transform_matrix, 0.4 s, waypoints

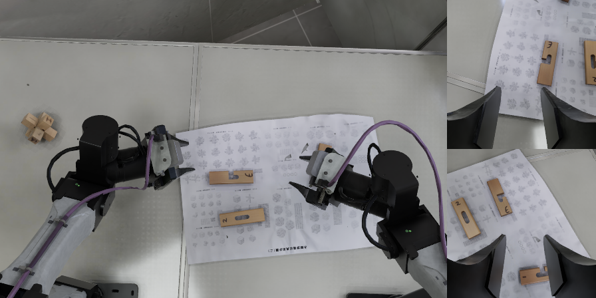R 261 -95 128, 34 84 -41, 94 -34 9, 47. L 286 120 95, 27 -89 -37, -96 -29 -1, 48. Camera 146 42 1028, 17 1 -99, 4 -100 0
right matrix: 0.061 0.937 0.345 0.261 0.416 -0.338 0.845 -0.095 0.908 0.092 -0.410 0.128; gripper: 0.047
left matrix: 0.093 -0.958 0.271 0.286 -0.357 -0.286 -0.889 0.120 0.929 -0.014 -0.369 0.095; gripper: 0.048

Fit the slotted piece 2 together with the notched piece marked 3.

right matrix: -0.188 0.982 0.009 0.210 0.298 0.048 0.953 -0.035 0.936 0.182 -0.302 0.107
left matrix: -0.123 -0.985 0.119 0.270 -0.322 -0.074 -0.944 0.072 0.939 -0.155 -0.308 0.082
